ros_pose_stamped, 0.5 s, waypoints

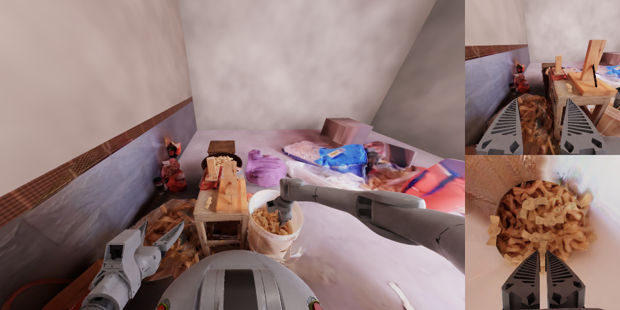R 525 -275 224, 6 -7 -100, 100 0 6, 15. L 327 263 541, 92 0 -39, -1 -100 -2, 119. Base. Camera 36 22 999, 86 -1 -51, -1 -100 0
right_pose: {position: {x: 0.5248, y: -0.2746, z: 0.2235}, orientation: {x: 0.706, y: 0.706, z: -0.002, w: 0.048}}
right_gripper: {position: 0.0145}
left_pose: {position: {x: 0.3268, y: 0.2632, z: 0.5408}, orientation: {x: -0.833, y: 0.010, z: -0.553, w: 0.007}}
left_gripper: {position: 0.1187}
base: {forward: 0.0000, left: 0.0000, turn_left: 0.000}

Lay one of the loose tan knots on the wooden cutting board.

right_pose: {position: {x: 0.5179, y: -0.2718, z: 0.2332}, orientation: {x: 0.706, y: 0.707, z: -0.006, w: 0.045}}
right_gripper: {position: 0.0043}
left_pose: {position: {x: 0.3267, y: 0.2633, z: 0.5409}, orientation: {x: -0.833, y: 0.010, z: -0.553, w: 0.007}}
base: {forward: -0.0001, left: 0.0000, turn_left: 0.000}
